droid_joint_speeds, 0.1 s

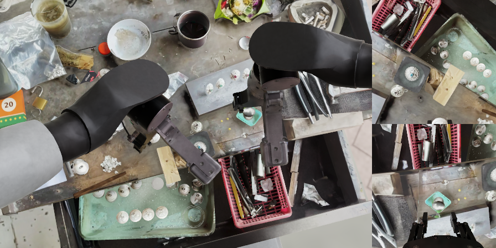R joints 95 36 -117 -95 -8 -22 63, 399 -158 207, 0 0 -100, 16 99 0, 40. L joints -99 17 126 -88 -17 9 -57, 398 55 192, 0 -1 -100, -56 83 -1, 27. Camera 179 44 1116, 23 -6 -97, -26 -96 0

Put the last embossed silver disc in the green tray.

[0.16, 0.32, -0.01, -0.08, 0.00, -0.26, 0.05, 0.43, -0.22, 0.41, 0.23, -0.75, 0.39, 0.01, 0.25, 1.00]
